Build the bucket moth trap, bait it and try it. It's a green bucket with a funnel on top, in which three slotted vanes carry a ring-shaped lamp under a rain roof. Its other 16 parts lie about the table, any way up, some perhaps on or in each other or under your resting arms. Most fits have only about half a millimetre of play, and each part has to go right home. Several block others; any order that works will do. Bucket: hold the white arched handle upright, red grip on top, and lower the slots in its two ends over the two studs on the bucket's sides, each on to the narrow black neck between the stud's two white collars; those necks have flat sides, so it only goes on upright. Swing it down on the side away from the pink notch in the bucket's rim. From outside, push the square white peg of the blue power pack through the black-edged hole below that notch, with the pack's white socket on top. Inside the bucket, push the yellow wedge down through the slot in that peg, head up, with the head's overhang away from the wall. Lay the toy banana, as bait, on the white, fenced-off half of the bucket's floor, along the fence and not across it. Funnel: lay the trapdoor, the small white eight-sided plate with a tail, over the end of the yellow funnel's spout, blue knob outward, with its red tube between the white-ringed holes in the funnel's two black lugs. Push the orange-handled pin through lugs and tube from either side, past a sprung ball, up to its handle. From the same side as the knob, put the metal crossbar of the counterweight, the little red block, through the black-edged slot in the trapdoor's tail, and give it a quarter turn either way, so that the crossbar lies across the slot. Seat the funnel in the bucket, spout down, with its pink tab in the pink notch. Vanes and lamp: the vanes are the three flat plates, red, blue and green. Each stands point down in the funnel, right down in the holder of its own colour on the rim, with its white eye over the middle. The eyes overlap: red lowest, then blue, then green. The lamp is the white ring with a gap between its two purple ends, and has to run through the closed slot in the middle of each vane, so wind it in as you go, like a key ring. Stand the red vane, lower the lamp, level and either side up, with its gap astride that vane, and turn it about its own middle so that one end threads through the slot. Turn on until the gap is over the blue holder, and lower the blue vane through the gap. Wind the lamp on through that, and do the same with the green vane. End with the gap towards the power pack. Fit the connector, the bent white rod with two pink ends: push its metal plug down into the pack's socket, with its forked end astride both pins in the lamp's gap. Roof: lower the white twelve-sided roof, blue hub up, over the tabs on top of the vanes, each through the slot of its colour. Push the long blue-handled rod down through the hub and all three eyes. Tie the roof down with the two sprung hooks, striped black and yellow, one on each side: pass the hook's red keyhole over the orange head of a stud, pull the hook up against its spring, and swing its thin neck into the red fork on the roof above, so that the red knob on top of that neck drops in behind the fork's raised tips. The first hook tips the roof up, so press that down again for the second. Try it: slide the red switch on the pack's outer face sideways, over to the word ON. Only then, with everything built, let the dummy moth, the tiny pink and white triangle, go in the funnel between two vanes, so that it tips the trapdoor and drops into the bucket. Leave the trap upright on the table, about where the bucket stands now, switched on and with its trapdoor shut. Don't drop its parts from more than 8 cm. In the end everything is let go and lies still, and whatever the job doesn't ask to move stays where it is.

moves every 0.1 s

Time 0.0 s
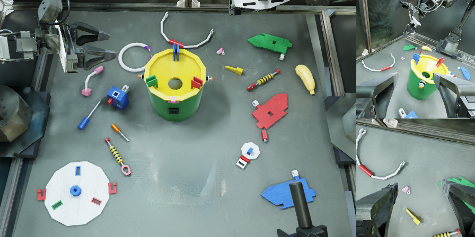C564 R542673414473585545595516526063 L461651370592527527466525591064

R494496487497505499483
R487491475494509499483
R479486466492511499490
R475482463492511499500
